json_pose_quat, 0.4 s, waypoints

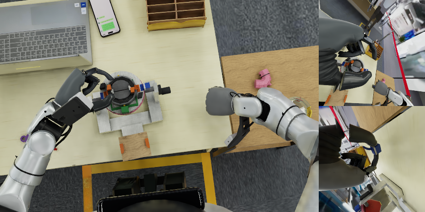R 357 -264 42, 34 -8 -94, 33 94 4, 17, tips 65 99 109, 66 121 143, 46 91 76, 21 106 83, 1 113 79. L 379 49 363, -2 -96 -28, -99 7 -15, 33, tips 59 -105 104, 57 -138 125, 32 -104 59, 13 -114 66, -8 -116 61. Camera 140 -43 1233, 20 -2 -98, -12 -99 0
{"right": {"position": [0.357, -0.264, 0.042], "rotation": [0.179, 0.167, 0.969, -0.009], "gripper": 0.017, "thumb": [0.065, 0.099, 0.109], "index": [0.066, 0.121, 0.143], "middle": [0.046, 0.091, 0.076], "ring": [0.021, 0.106, 0.083], "little": [0.001, 0.113, 0.079]}, "left": {"position": [0.379, 0.049, 0.363], "rotation": [0.394, 0.512, -0.615, 0.451], "gripper": 0.033, "thumb": [0.059, -0.105, 0.104], "index": [0.057, -0.138, 0.125], "middle": [0.032, -0.104, 0.059], "ring": [0.013, -0.114, 0.066], "little": [-0.008, -0.116, 0.061]}}

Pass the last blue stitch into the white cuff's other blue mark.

{"right": {"position": [0.360, -0.155, 0.119], "rotation": [0.204, 0.210, 0.953, 0.081], "gripper": 0.000}, "left": {"position": [0.363, 0.166, 0.294], "rotation": [0.362, 0.550, -0.682, 0.318], "gripper": 0.037, "thumb": [0.059, -0.106, 0.103]}}
